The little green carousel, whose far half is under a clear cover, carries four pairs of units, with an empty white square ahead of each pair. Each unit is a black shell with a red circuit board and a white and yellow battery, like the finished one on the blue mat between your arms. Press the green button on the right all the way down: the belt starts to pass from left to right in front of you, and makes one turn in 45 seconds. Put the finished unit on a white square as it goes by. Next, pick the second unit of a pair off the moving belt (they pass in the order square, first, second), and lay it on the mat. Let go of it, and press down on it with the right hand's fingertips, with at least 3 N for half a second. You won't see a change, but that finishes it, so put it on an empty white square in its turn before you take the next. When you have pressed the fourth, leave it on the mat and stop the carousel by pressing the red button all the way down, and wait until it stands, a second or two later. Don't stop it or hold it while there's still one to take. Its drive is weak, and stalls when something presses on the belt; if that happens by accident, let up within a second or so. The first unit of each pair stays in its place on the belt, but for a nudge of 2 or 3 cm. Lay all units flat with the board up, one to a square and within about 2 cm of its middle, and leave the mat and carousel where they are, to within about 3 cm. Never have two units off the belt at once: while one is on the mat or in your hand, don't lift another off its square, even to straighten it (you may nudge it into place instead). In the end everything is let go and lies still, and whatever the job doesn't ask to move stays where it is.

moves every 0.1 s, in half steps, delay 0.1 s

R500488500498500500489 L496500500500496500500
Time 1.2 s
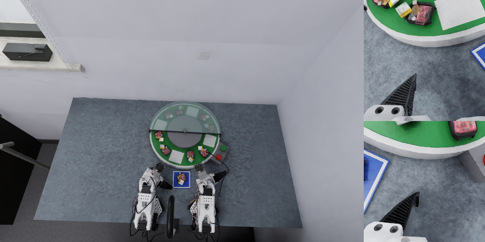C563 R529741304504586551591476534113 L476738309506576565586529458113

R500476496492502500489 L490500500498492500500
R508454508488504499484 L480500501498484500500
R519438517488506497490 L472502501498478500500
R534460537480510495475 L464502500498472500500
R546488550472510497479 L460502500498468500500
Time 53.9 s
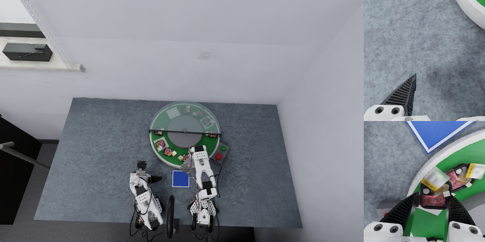C563 R524731318504600503422501562037 L456738306472577557596528509113

R540510536
R529514525496500500490
R519520513496496500490
R514526507498494500490
R510528504496494500490
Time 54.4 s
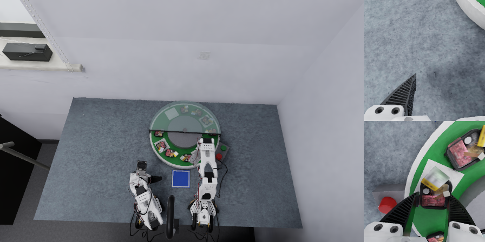C563 R531734324504600503419501559037 L456738306472577557596528509113

R510528504496494500490
R510524504496494500490
R510516502498496500490
R512512501498494500517
R516508501498494500517
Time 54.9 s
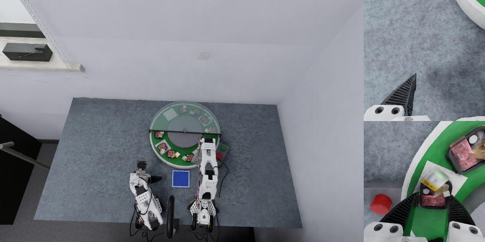C563 R533737326504600503416502553039 L456738306472577557596528509113

R514502501496494500513
R514494501496494500500
R512484503498494500500
R510480504498494500500
R490480496498512500500
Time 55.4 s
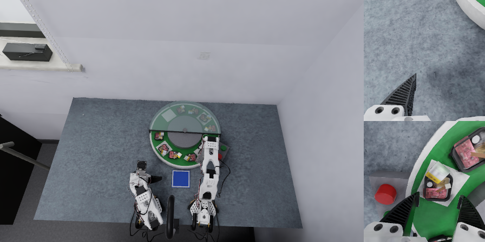C563 R536734327504600503412502547052 L456738306472577557596528509113

R471482485498530500500
R439492471498550500500
R414500460498564500500
R406504456498568500506
R408502458502568500506
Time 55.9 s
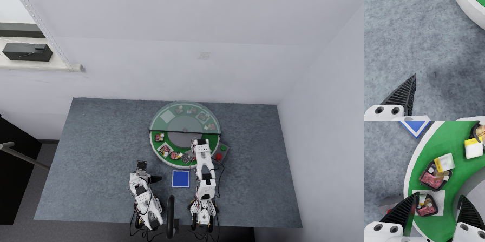C563 R519731320504600500446502584053 L456738306472577557596528509113

R428502467502550500505
R449500476500534500500
R475500487500518500500
R492502494
hold
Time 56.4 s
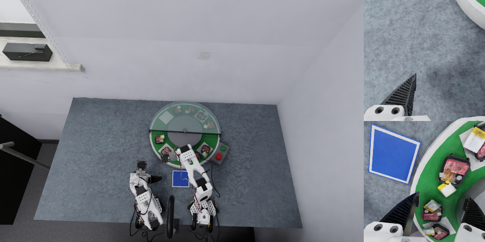C563 R507731315504600501471500596058 L456738306472577557596528509113

hold
hold
hold
R500504498
hold
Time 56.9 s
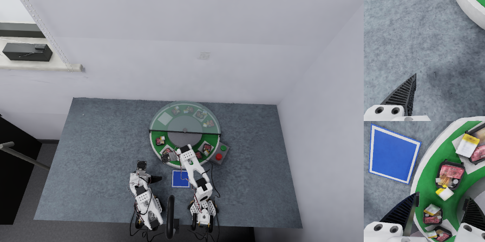C563 R507731315504600501472501596058 L456738306472577557596528509113

hold
hold
hold
hold
R496514500498502500500
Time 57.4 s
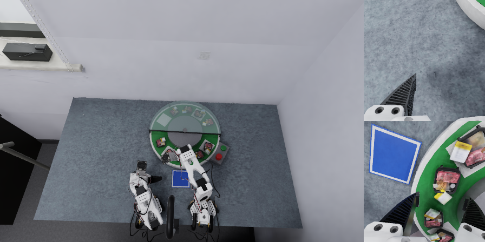C563 R507731315504600501472501596058 L456738306472577557596528509113

R492526500498504500500
R498532498
R506536496496498498500
R510532498496494498500
R512528497498492498500
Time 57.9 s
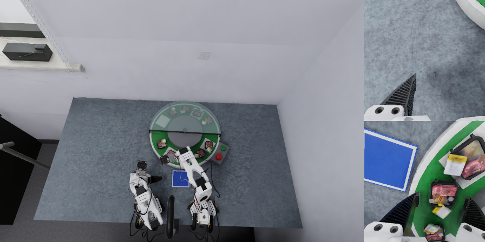C563 R506737315504600502472499596058 L456738306472577557596528509113

R510514506498492500493
R511504514498494498493
R507500524498494500486
R505504526498494498489
R509504516498494500475
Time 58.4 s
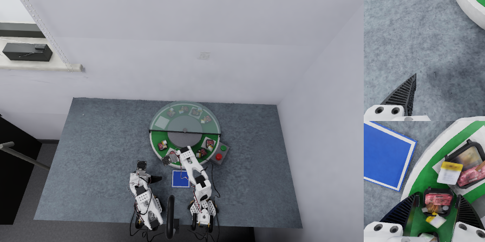C563 R507739318504600502464500593044 L456738306472577557596528509113

R512502505498494500480
R514496501498494498487
R514488501498494500489
R510476502498498500489
R506470502498502500489
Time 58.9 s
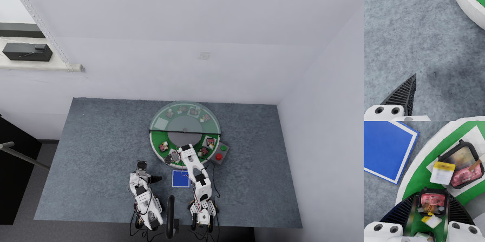C563 R509738317505600498458505591036 L456738306472577557596528509113

R502466508
R504466506
R504478506
R504490506
R504496504
